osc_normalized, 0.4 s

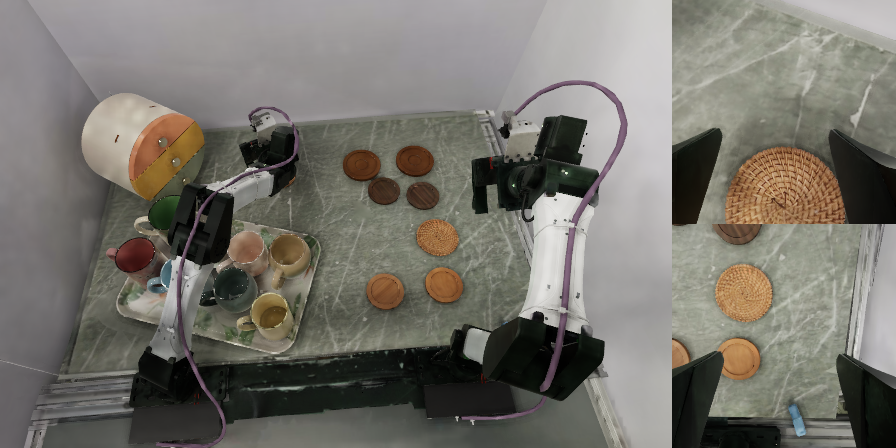R 279 -388 247, 62 -1 -78, 5 -100 5, 92. L 604 127 44, 84 38 -39, 41 -91 0, 88. Camera -140 -40 909, 50 -2 -87, -7 -100 -2

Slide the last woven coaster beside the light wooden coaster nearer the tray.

[0.000, 0.000, 0.000, 0.000, 0.000, 0.000, -1.00, 0.001, -0.005, -0.016, 0.008, 0.009, 0.001, -0.88]
